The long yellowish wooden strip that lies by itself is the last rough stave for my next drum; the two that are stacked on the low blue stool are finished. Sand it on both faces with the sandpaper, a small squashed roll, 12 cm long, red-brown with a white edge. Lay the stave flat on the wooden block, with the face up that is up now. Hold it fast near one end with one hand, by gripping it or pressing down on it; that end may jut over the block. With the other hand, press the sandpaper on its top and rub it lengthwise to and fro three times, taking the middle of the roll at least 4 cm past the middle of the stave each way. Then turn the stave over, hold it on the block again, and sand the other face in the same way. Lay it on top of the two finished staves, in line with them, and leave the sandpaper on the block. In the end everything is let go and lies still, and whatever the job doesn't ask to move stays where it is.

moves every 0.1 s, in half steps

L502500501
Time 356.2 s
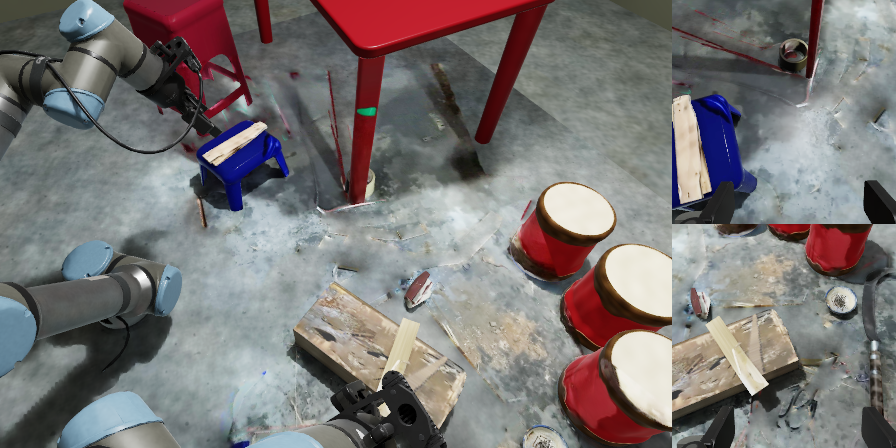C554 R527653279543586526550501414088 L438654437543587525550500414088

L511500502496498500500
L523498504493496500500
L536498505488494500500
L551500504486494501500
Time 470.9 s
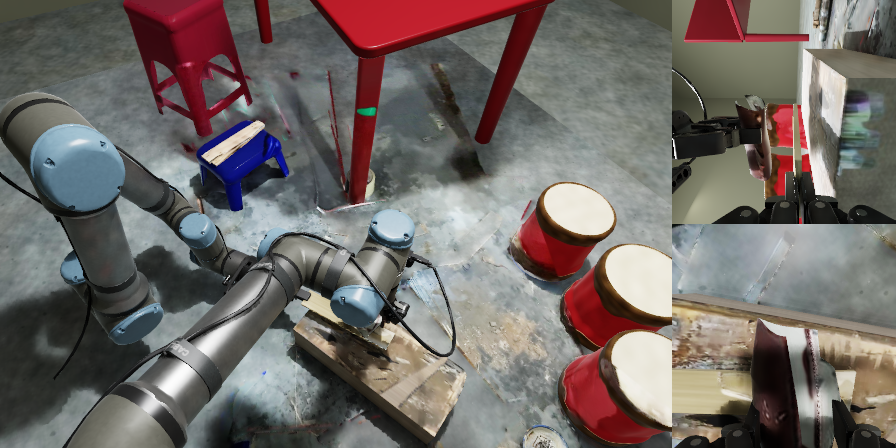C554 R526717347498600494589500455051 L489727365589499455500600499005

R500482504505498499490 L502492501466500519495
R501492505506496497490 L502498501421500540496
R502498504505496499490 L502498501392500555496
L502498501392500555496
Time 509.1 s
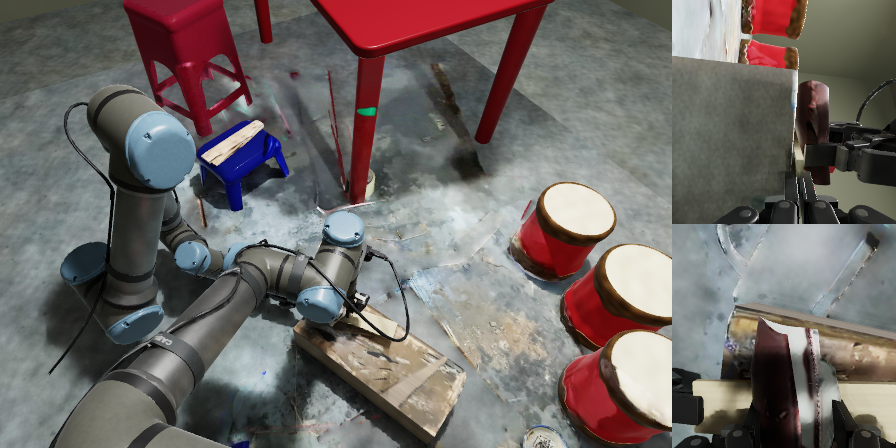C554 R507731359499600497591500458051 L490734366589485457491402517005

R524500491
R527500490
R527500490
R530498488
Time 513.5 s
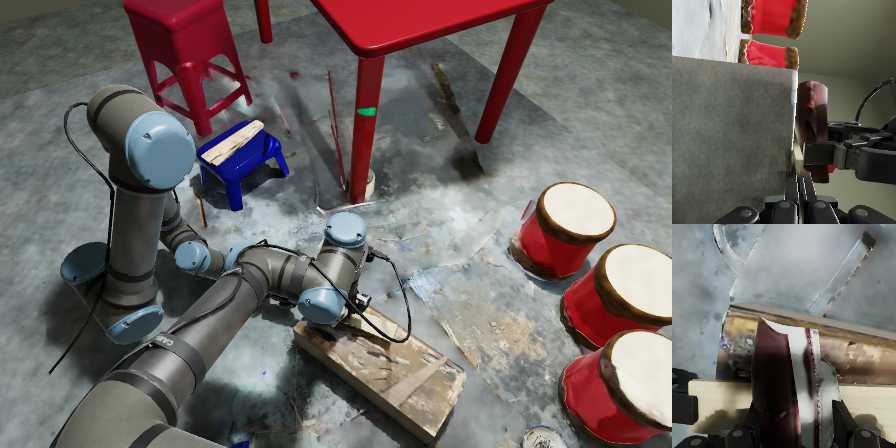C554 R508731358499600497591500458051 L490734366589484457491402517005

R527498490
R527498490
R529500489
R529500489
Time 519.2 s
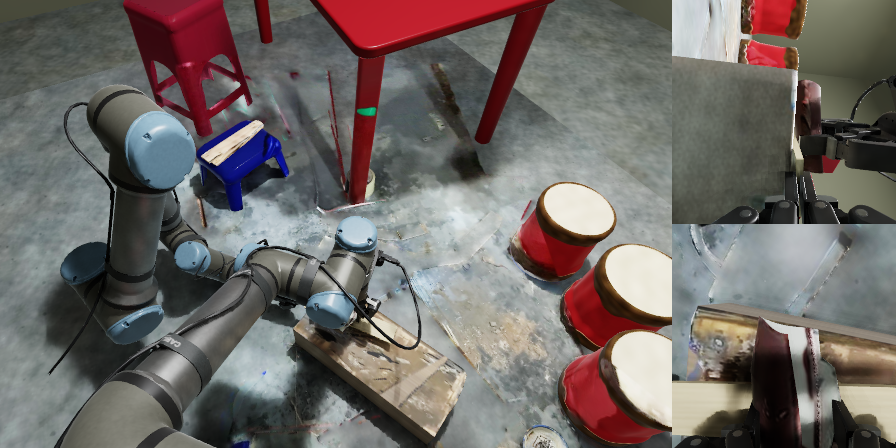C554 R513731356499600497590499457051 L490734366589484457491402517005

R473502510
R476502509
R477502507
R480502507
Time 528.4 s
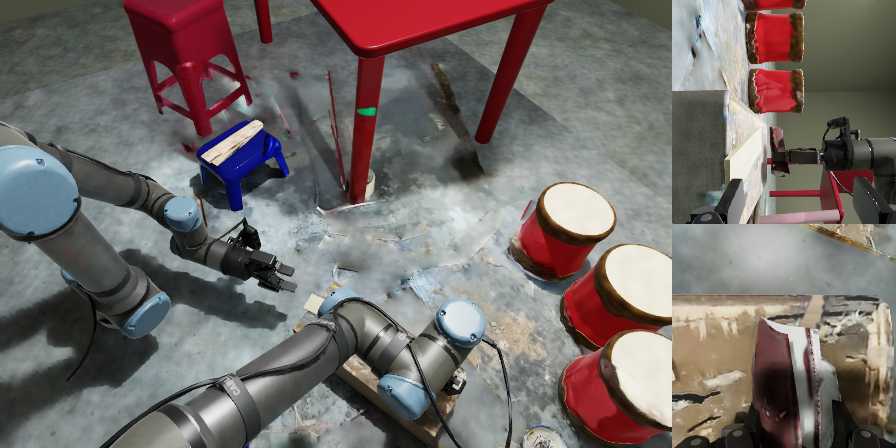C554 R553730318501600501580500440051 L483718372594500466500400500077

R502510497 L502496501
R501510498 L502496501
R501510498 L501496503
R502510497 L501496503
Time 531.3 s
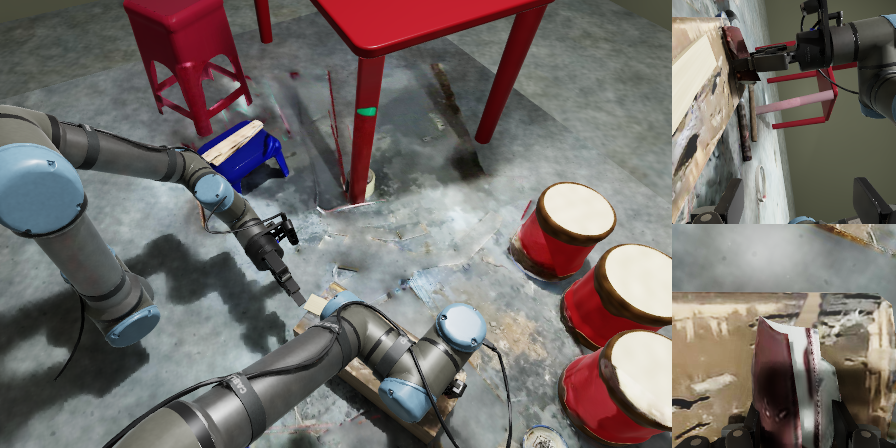C554 R553733317500600500580500440051 L487707352555505417490401488077

L492514447539578509500
L493530464545572510500
L503540483550566510500
L512544500554558511500
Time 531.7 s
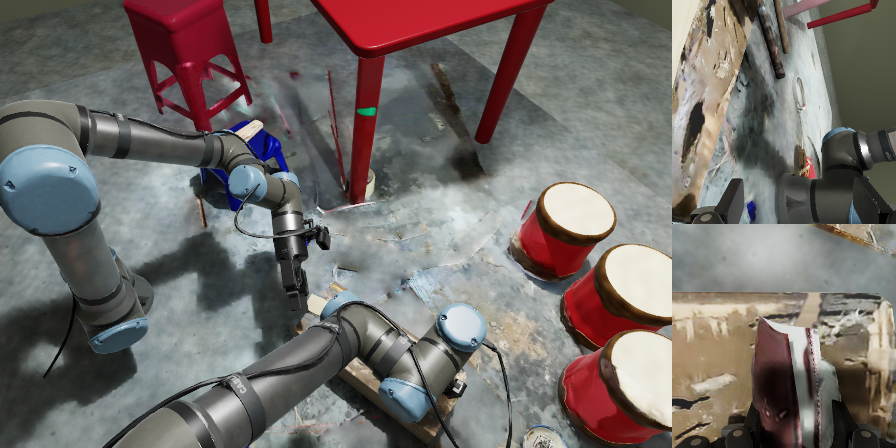C554 R553733317500600500580500440051 L487712347513534407485408464077

L524542514555550509500
L534538522554540506500
L540532526549532503500
L539524525541524501500
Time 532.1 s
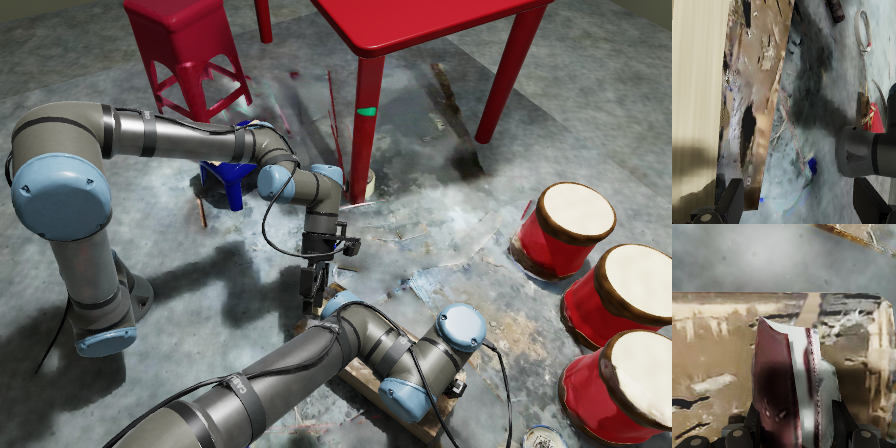C554 R553733317500600500580500440051 L493718351490563423476423440077

L535518520532516500500
L521510512519508499500
L510506503509504501500
hold
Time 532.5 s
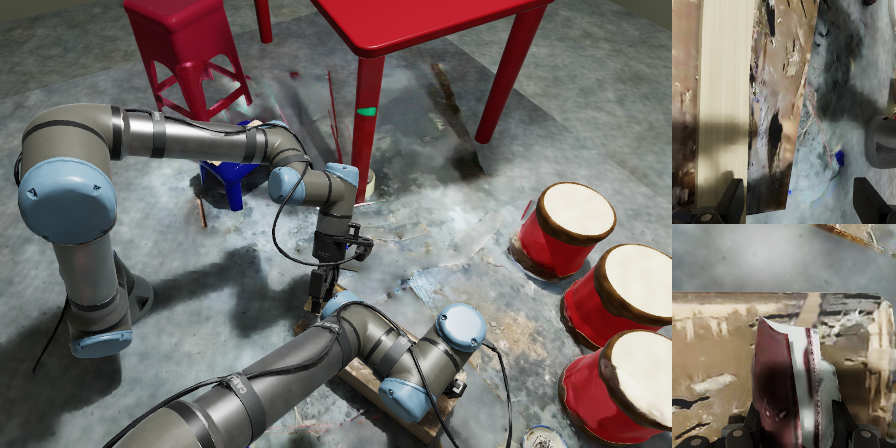C554 R553733317500600500580500440051 L497720353486572432472431433077

L499504497
hold
hold
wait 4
R500500500500500500525 L508506502516502496500
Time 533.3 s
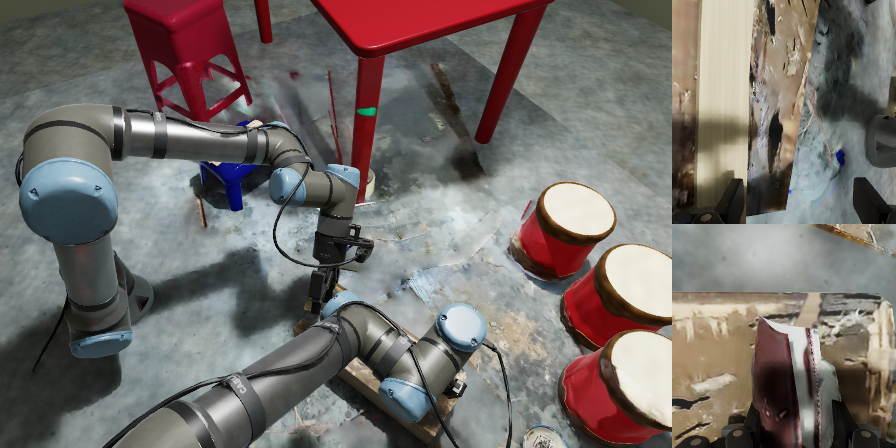C554 R553733317500600500580500440051 L497720353485572433472432433077

R500498500500500500525 L518514506530504492500
R500486500500500500525 L522516506541506489500
R500474500500500500520 L522514506539504488500
R501472503500500500507 L515506502528504491500
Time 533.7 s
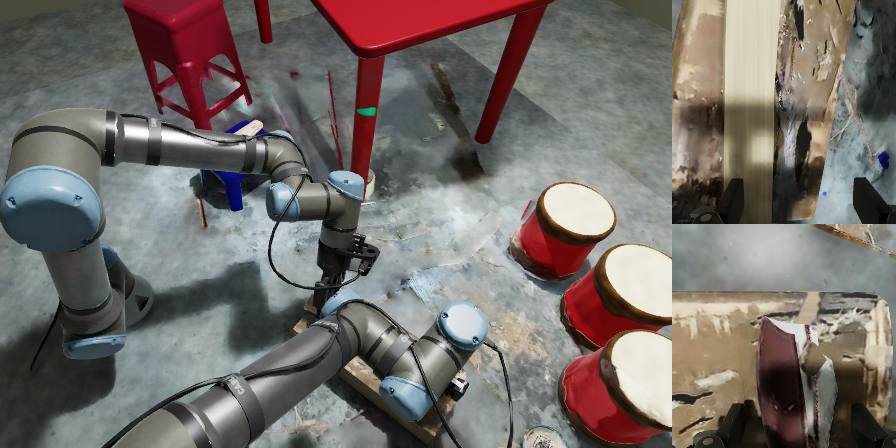C554 R553731317500600500580500440076 L500724354488587451466451420077

R502472501 L512504503520502493500
R503470499 L512504503519504495500
R504464500 L516506505523502493500
R504468500 L512504503520504493500
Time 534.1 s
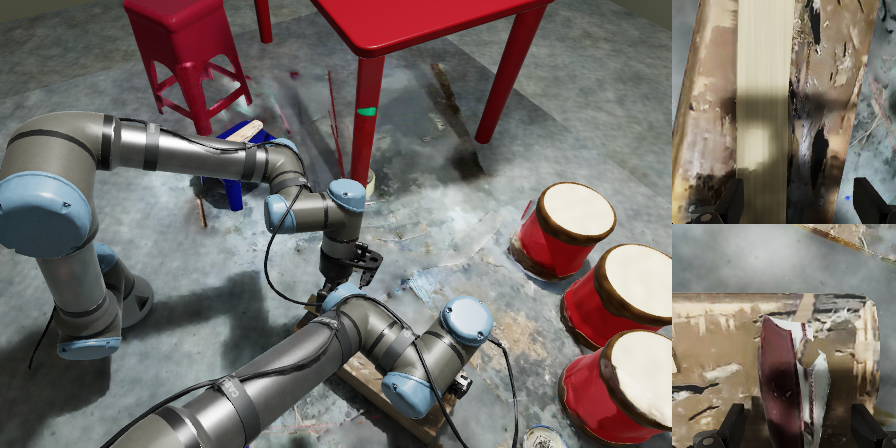C554 R554726317500600500580500440076 L503725355491593463463463415077

R506472497 L514506504523502493500
R508474493 L516508505527504493500
R510476494 L516508505528504491500
R510478494 L514510504525504494500
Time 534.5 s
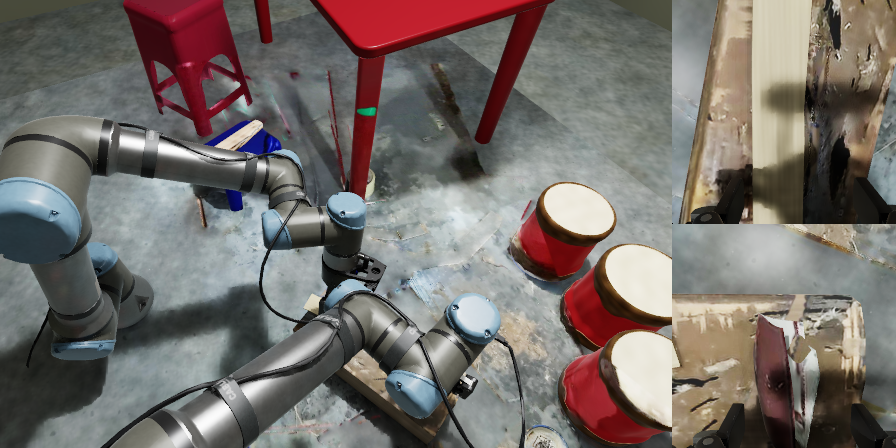C554 R555722316500600500580500440076 L505727356495598479459479411077

R510482494 L512510503522502494500
R508482493 L512512503519502495500
R507484495 L512508503517502494500
R507484495 L506512501512502495500
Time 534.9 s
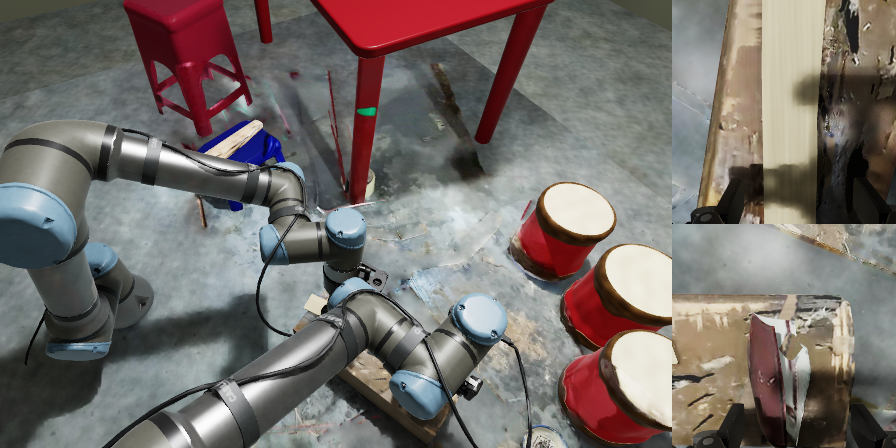C554 R556720314500600500580500440076 L507729356498600491458491410077

R507486495 L504510500508502498500
R506486497 L504512500505502499500
R506488497 L504508500505502499500
R506488497 L504506500506500497500
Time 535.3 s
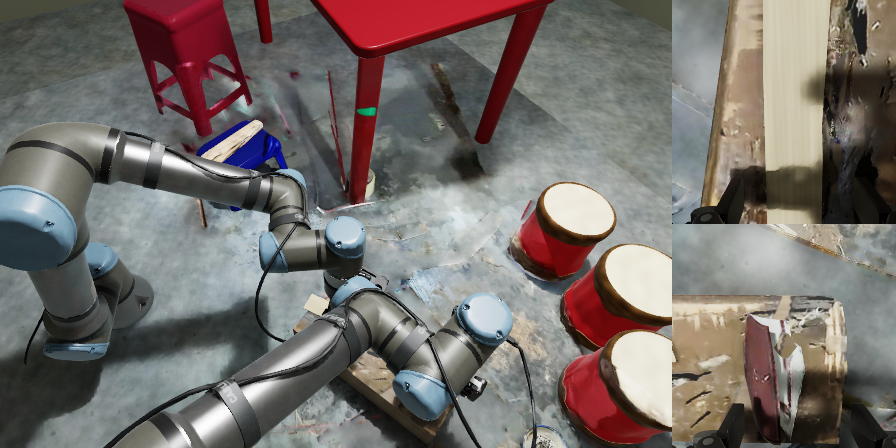C554 R558718314500600500580500440076 L508731356499600496457495410077

R506488497 L502508501
R504490498 L503506499504500500500
R503490499 L502506501
R503492499 L503504499
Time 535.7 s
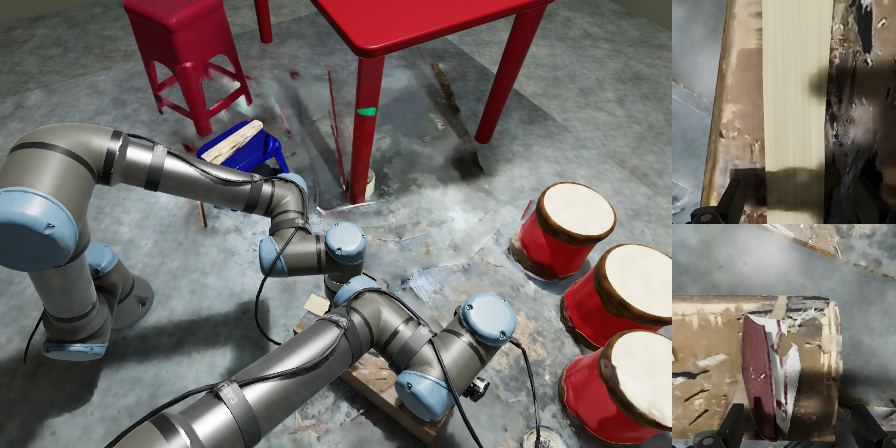C554 R558717313500600500580500440076 L508732356499600498456498410077

R504490498 L502504501
R504492498 L502506501501500498500
R504492498 L502506501
R504490500 L503506499
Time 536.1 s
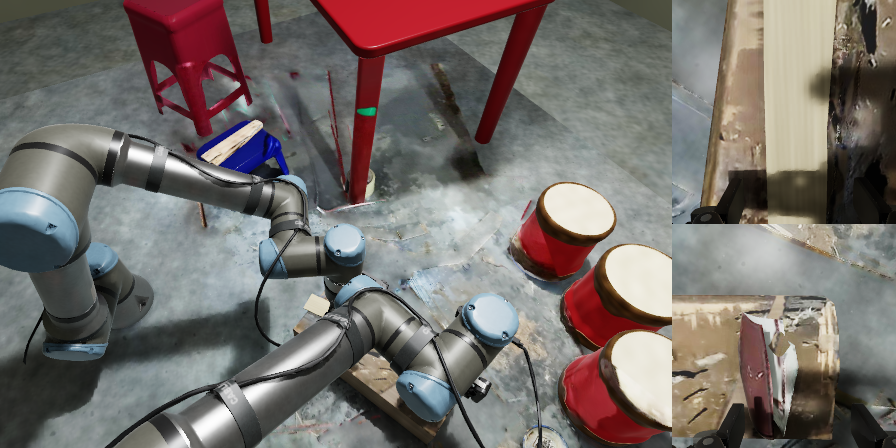C554 R559717313500600500580500440076 L508733356499600498456498410077

R505490499 L501504498
R504492498 L501504498503500499500
R504494498 L502504501
R503492499 L502506501
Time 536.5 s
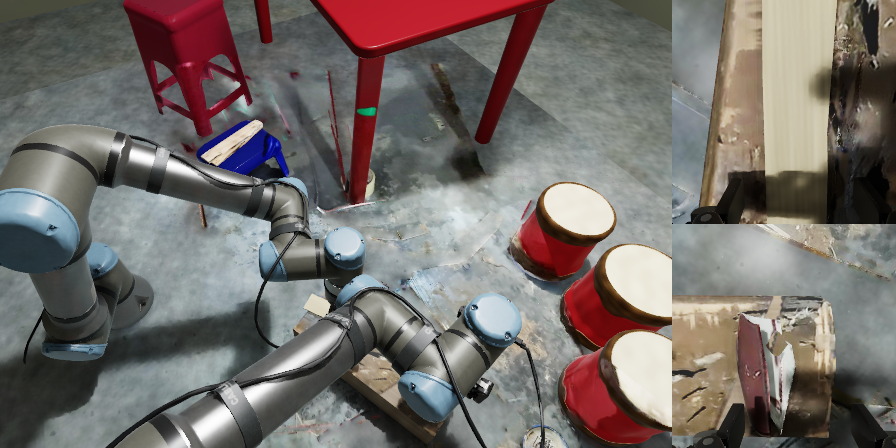C554 R559716312500600500580500440076 L509734356500600500456500410077

R503492499 L502506501
R503492499 L500504500
R503494499
R503494499
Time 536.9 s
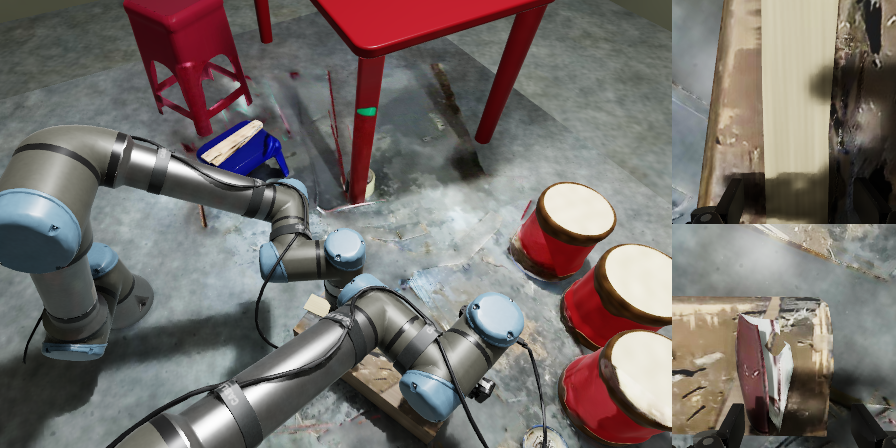C554 R560715312500600500580500440076 L509735356500600500456499410077

hold
hold
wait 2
L502500501500500500460
L500500500500500500460
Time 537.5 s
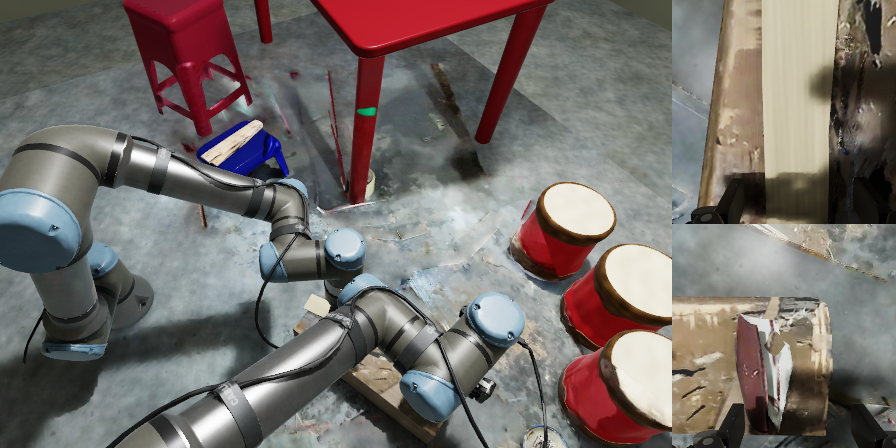C554 R560715312500600500580500440076 L509735356500600500456500410068

L500500500500500500460
L500500500500500500460
L500500500500500500460
L500500500500500500460
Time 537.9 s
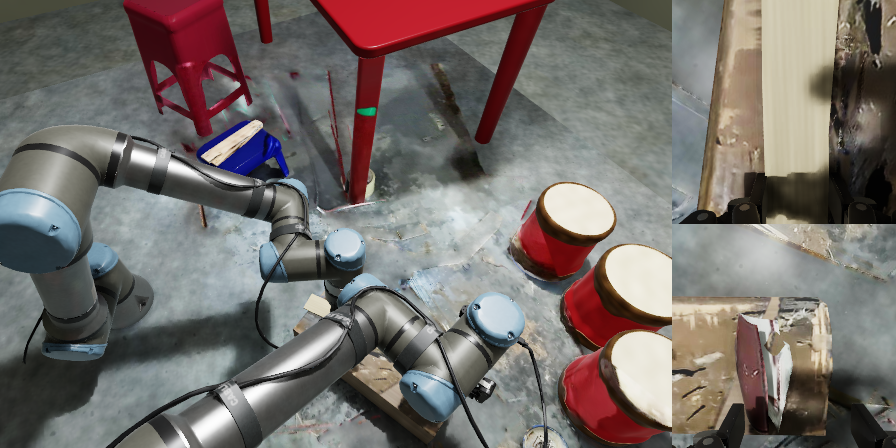C554 R560715312500600500580500440076 L509735356500600500456500410044

L500500500500500500460
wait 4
L500490500
L500478500
L502468501
L502466501
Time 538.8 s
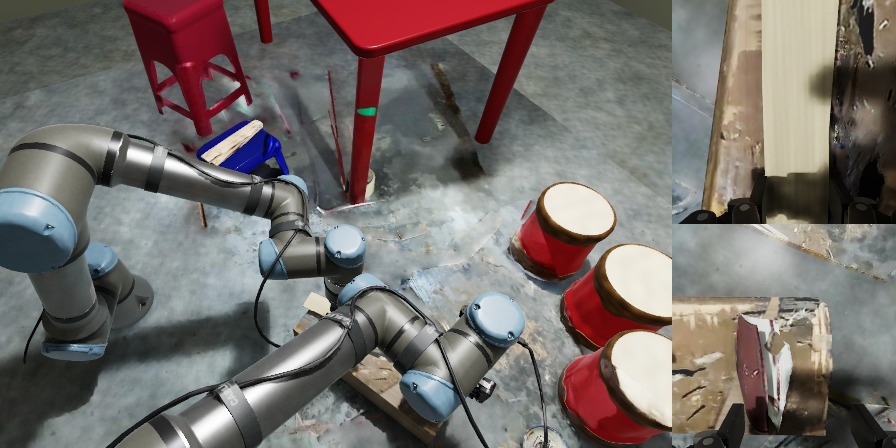C554 R560715312500600500580500440076 L509731356499600500456499410044

L499468502
L495468501
L492468502
L489468503
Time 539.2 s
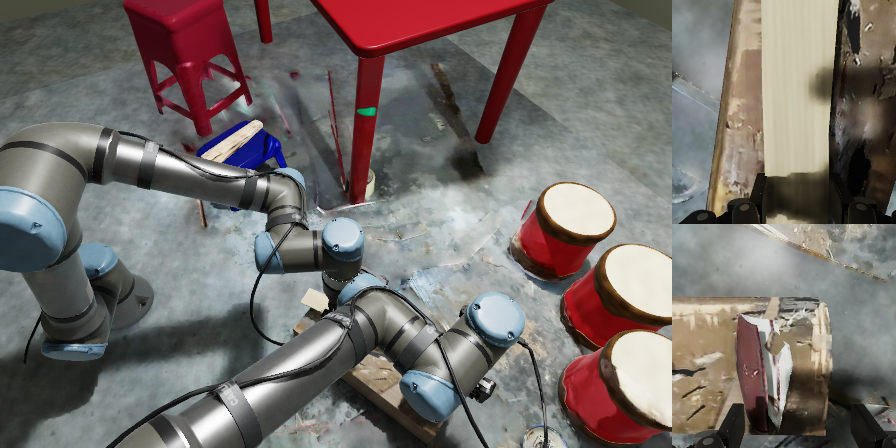C554 R560715312500600500580500440076 L508727356499600500456499410045

L488470505
L486472504
L486474504
L484474504
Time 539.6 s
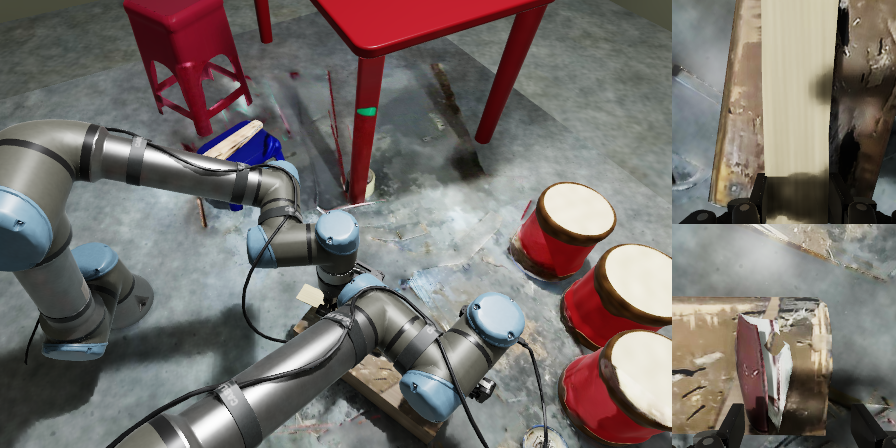C554 R560715312500600500580500440076 L505721356500600500456500410045

L489482503
L495492501
hold
hold
L499498513500498500490
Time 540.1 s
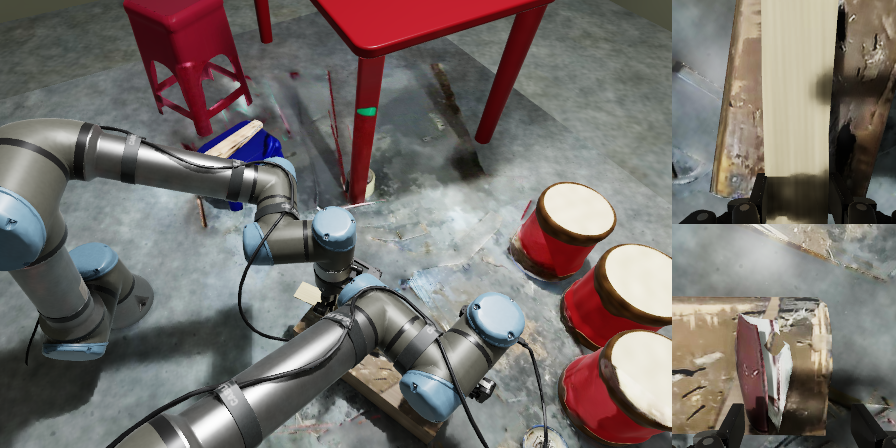C554 R560715312500600500580500440076 L504720357500600500457500410045

L501496547500490500490
L501494598500480500490
L497492649500468500490
L483490692500460500490
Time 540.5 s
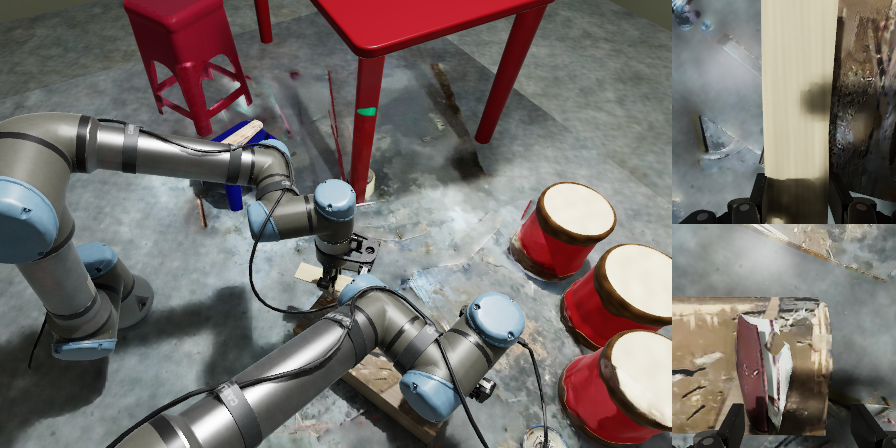C554 R560715312500600500580500440076 L504719376500600500470500405045

L465488723500452500490
L441486744500446500490
L415486756500440500490
L387486758500438500490
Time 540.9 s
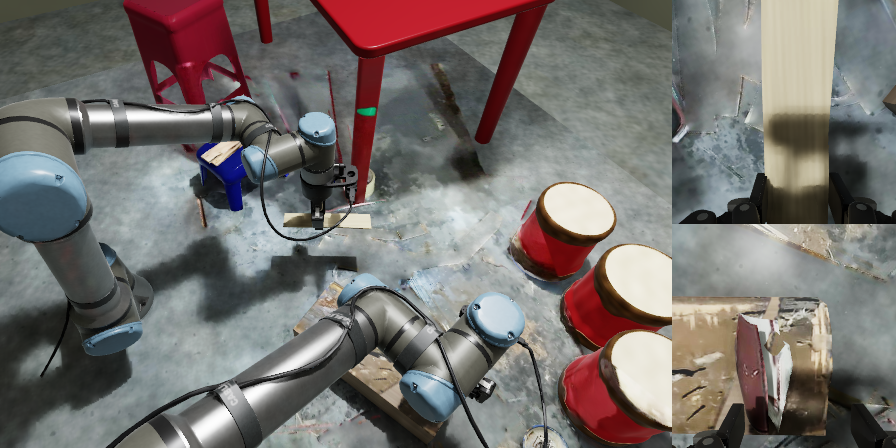C554 R560715312500600500580500440076 L492717421500600500504500400045

L362486748500436500490
L342486732500438500490
L328486708500438500490
L321488680500442500490
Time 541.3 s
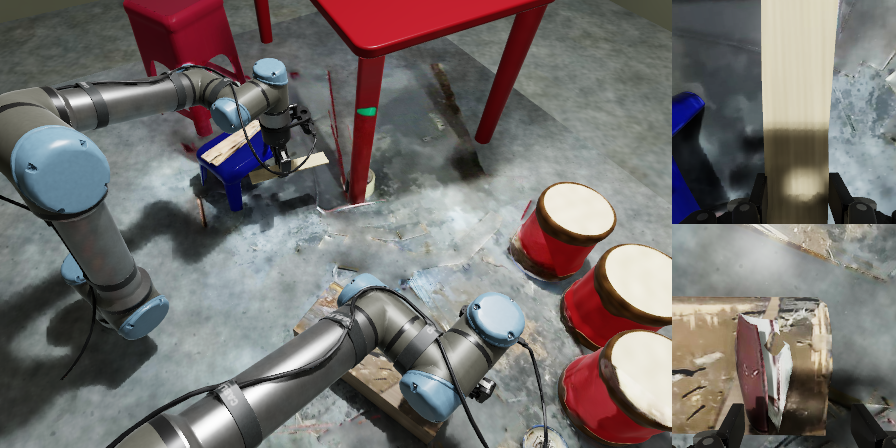C554 R560715312500600500580500440076 L463714463500600500543500410045

L324490647500446500490
L336490618500454500490
L359492587500462500490
L391494559500470500490
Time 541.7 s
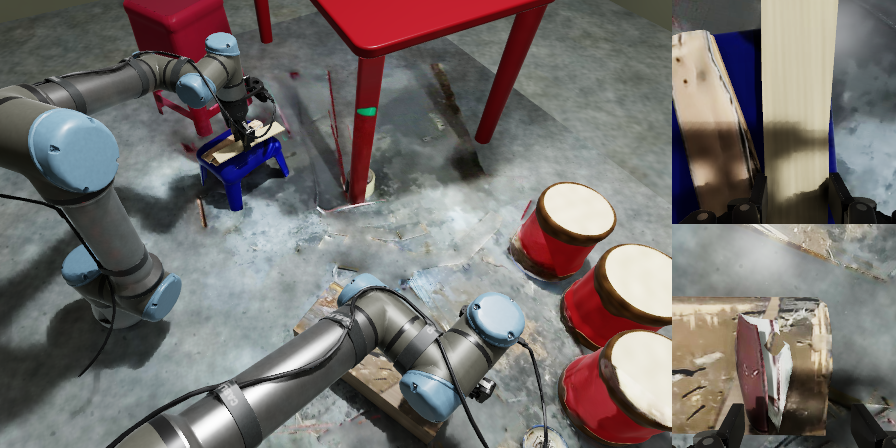C554 R560715312500600500580500440076 L437713482500600500565500424045

L432496532500482500490
L471498513500492500490
L494498503
hold
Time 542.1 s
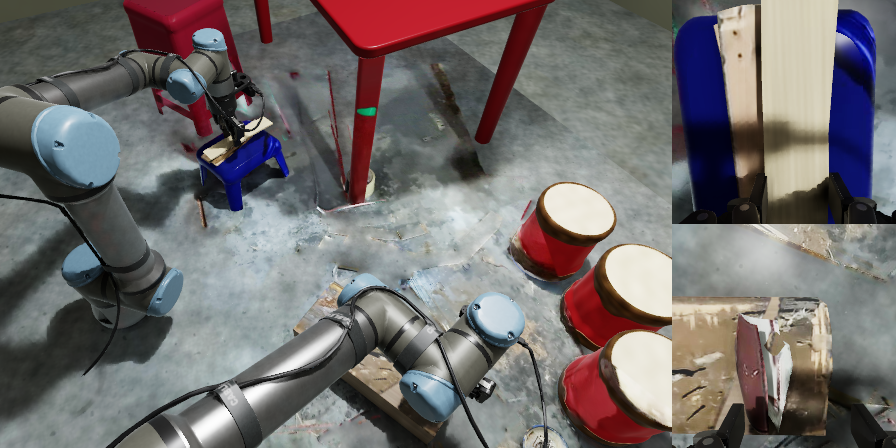C554 R560715312500600500580500440076 L428713486500600500571500429045

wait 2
L493500505500496500490
L489502507500494500490
L487502511500490500490
L489502510500492500490
L488504509500492500490
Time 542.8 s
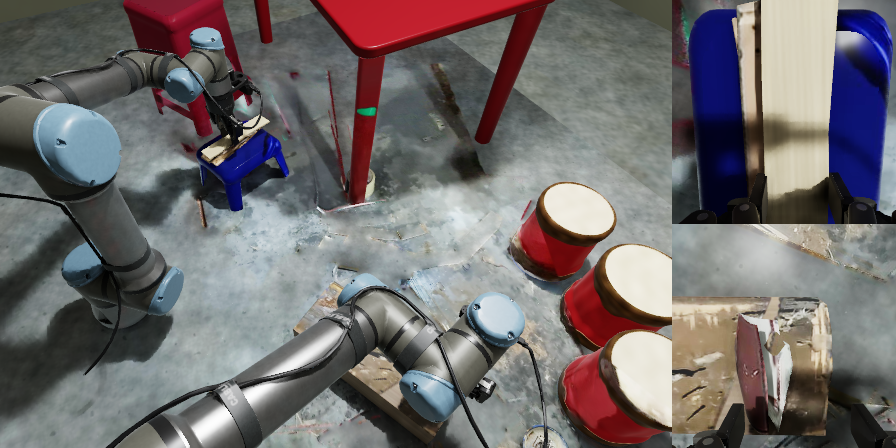C554 R560715312500600500580500440076 L426713488500600500574500433045

L490504508
L492506507500494500490
L493506505
L492506507500494500490
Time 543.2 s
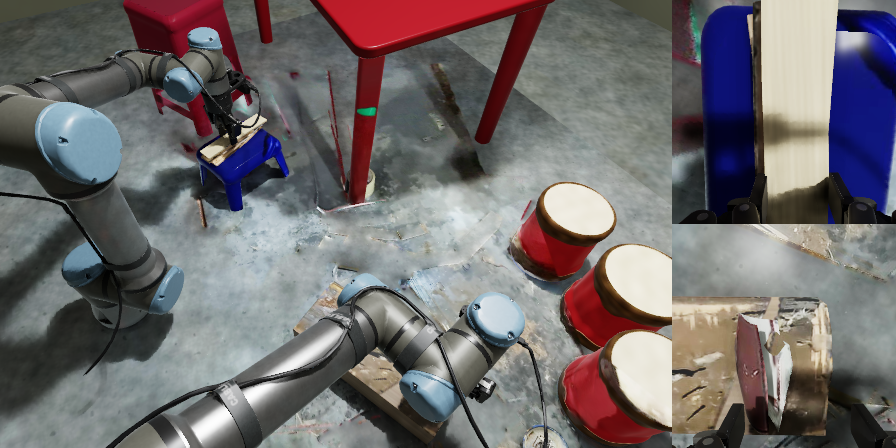C554 R560715312500600500580500440076 L425713489500600500576500435045

L493506505
L495504504
L496506502500498500490
L496506502
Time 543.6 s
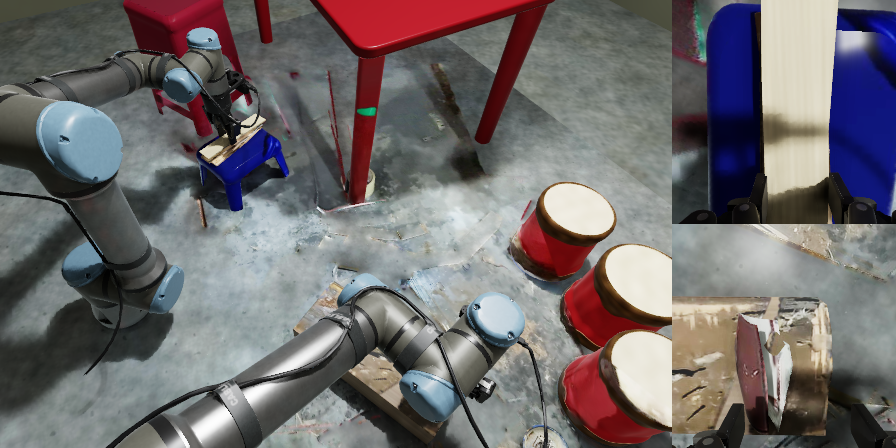C554 R560715312500600500580500440076 L424714490500600500577500436045

L497508501
L497508501
L499508502
L499508502
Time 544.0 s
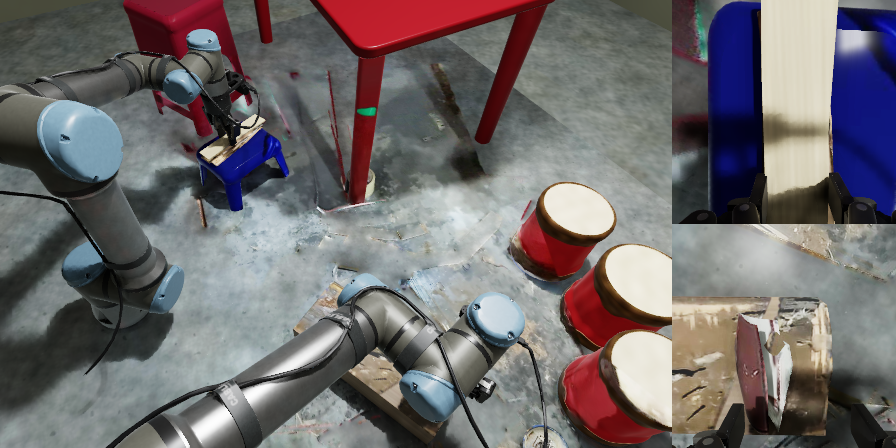C554 R560715312500600500580500440076 L424715490500600500577500437045

L499508502
L498508499500498500490
L497508501
L497508501
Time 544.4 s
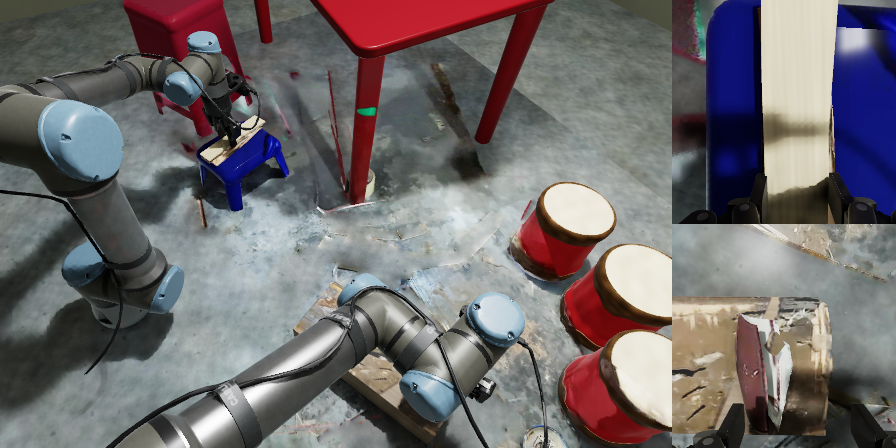C554 R560715312500600500580500440076 L424716490500600500578500437045

L499506502
L500506500
hold
hold
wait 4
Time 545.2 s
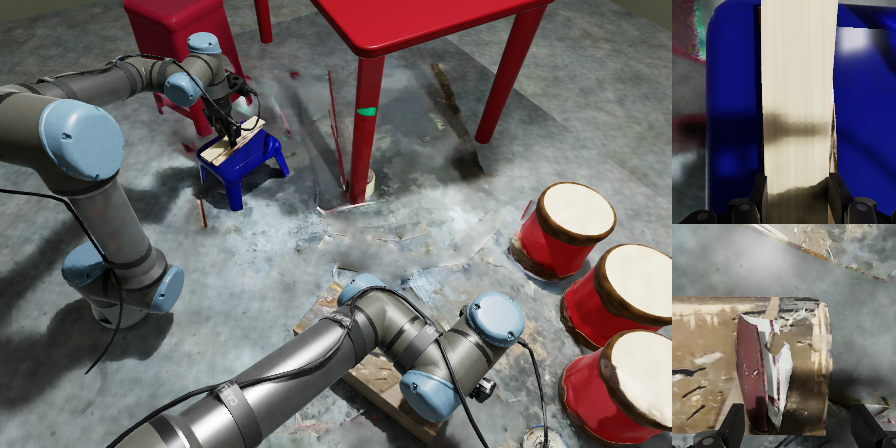C554 R560715312500600500580500440076 L424717490500600500578500437045

L500498500500500500524
L500496500500500500524
L500494500500500500524
L499494502500500500518
